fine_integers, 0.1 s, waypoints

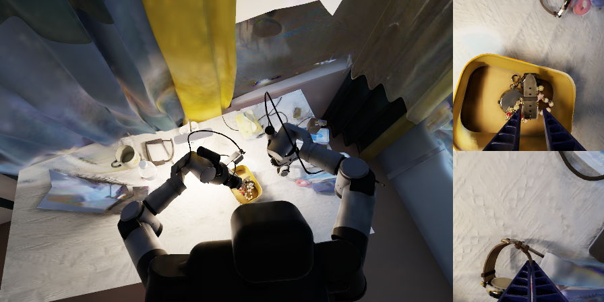R 423 -230 55, 6 -19 -98, 29 -93 20, 4. L 352 -22 76, -2 -60 -80, -72 -55 43, 27. Camera 26 57 1308, 36 -2 -93, -9 -100 -1
42264,-23029,5479,29077,4445,463,368,35196,-2186,7623,23215,-9876,3051,2727

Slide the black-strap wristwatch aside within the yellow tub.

42259,-22991,5488,29083,4501,489,0,35316,-2510,7156,23322,-9768,3207,2814
